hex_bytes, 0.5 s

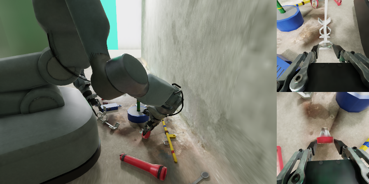R 49 521 698, -32 90 29, 69 1 73, 55. L -275 518 907, 56 64 -52, -68 0 -73, 44. Camera 558, 0 36 93, 100 0 0

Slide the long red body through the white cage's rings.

7F68197DF800800800511800800800800800800FFF
